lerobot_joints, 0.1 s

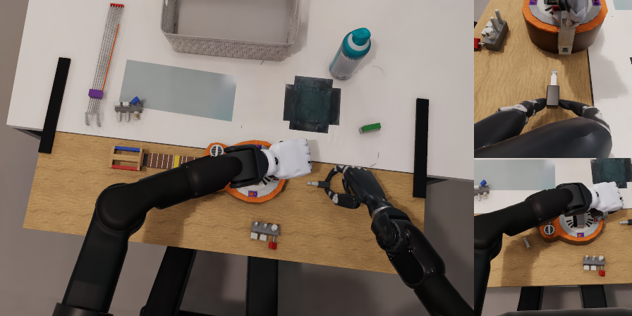R joints -50 -60 73 10 25 7 -1, 468 -232 30, -7 70 -71, 100 8 -1, 14, tips -16 97 166, -15 138 176, -33 104 137, -39 104 115, -53 104 115. L joints -83 6 -89 35 14 -9 -14, 477 -133 79, -24 1 -97, 22 -97 -7, 16, tips 42 111 146, 41 157 144, 50 116 106, 63 116 91, 86 113 82. Camera 297 -33 1038, 20 3 -98, 14 -99 0
{"right_j1.pos": -50.3, "right_j2.pos": -59.7, "right_j3.pos": 73.5, "right_j4.pos": 10.4, "right_j5.pos": 24.6, "right_j6.pos": 7.2, "right_j7.pos": -1.5, "right_grip.pos": 22, "right_thumb_x.pos": -16.0, "right_thumb_y.pos": 97.3, "right_thumb_z.pos": 166.5, "right_index_x.pos": -15.3, "right_index_y.pos": 138.3, "right_index_z.pos": 176.2, "right_middle_x.pos": -33.4, "right_middle_y.pos": 104.2, "right_middle_z.pos": 136.6, "right_ring_x.pos": -39.0, "right_ring_y.pos": 104.4, "right_ring_z.pos": 115.4, "right_little_x.pos": -53.4, "right_little_y.pos": 104.1, "right_little_z.pos": 114.8, "left_j1.pos": -83.2, "left_j2.pos": 5.9, "left_j3.pos": -89.2, "left_j4.pos": 35.3, "left_j5.pos": 13.9, "left_j6.pos": -9.3, "left_j7.pos": -14.1, "left_grip.pos": 26, "left_thumb_x.pos": 41.5, "left_thumb_y.pos": 111.2, "left_thumb_z.pos": 146.4, "left_index_x.pos": 40.7, "left_index_y.pos": 156.8, "left_index_z.pos": 144.4, "left_middle_x.pos": 50.0, "left_middle_y.pos": 116.5, "left_middle_z.pos": 106.4, "left_ring_x.pos": 62.6, "left_ring_y.pos": 115.8, "left_ring_z.pos": 91.1, "left_little_x.pos": 85.6, "left_little_y.pos": 113.3, "left_little_z.pos": 82.1}

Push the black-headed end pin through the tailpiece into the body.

{"right_j1.pos": -50.9, "right_j2.pos": -58.1, "right_j3.pos": 73.4, "right_j4.pos": 10.9, "right_j5.pos": 24.8, "right_j6.pos": 8.7, "right_j7.pos": -1.7, "right_grip.pos": 0, "right_thumb_x.pos": -16.0, "right_thumb_y.pos": 97.3, "right_thumb_z.pos": 166.5, "right_index_x.pos": -15.3, "right_index_y.pos": 138.3, "right_index_z.pos": 176.1, "right_middle_x.pos": -33.4, "right_middle_y.pos": 104.2, "right_middle_z.pos": 136.6, "right_ring_x.pos": -38.9, "right_ring_y.pos": 104.4, "right_ring_z.pos": 115.3, "right_little_x.pos": -53.4, "right_little_y.pos": 104.1, "right_little_z.pos": 114.8, "left_j1.pos": -83.2, "left_j2.pos": 6.0, "left_j3.pos": -89.2, "left_j4.pos": 35.2, "left_j5.pos": 14.0, "left_j6.pos": -9.4, "left_j7.pos": -14.1, "left_grip.pos": 0, "left_thumb_x.pos": 41.5, "left_thumb_y.pos": 110.9, "left_thumb_z.pos": 146.6, "left_index_x.pos": 40.7, "left_index_y.pos": 156.8, "left_index_z.pos": 144.4, "left_middle_x.pos": 50.0, "left_middle_y.pos": 116.5, "left_middle_z.pos": 106.4, "left_ring_x.pos": 62.6, "left_ring_y.pos": 115.8, "left_ring_z.pos": 91.1, "left_little_x.pos": 85.5, "left_little_y.pos": 113.3, "left_little_z.pos": 82.0}
